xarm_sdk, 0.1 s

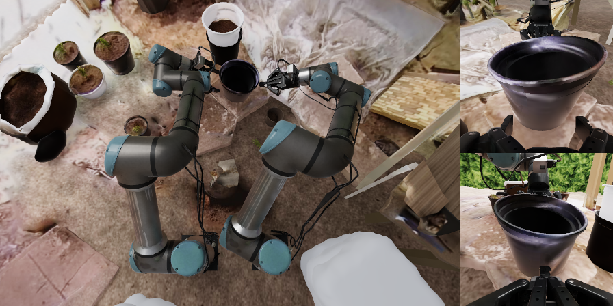R 729 -145 86, 9 89 -44, 100 -8 4, 0. L 742 50 90, -3 -76 -64, -100 7 -4, 88. Camera 80 -3 1160, 29 1 -96, -1 -100 -1
right.set_servo_cartesian([728.7, -145.4, 85.6, 174.4, -63.6, 90.6])
right.set_gripper_position(0)
left.set_servo_cartesian([741.6, 49.8, 90.3, -176.3, -49.8, -96.7])
left.set_gripper_position(850)

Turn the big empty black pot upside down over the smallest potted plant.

right.set_servo_cartesian([728.9, -140.2, 76.2, 175.3, -64.1, 90.2])
right.set_gripper_position(3)
left.set_servo_cartesian([741.6, 45.2, 82.8, -176.1, -50.8, -97.3])
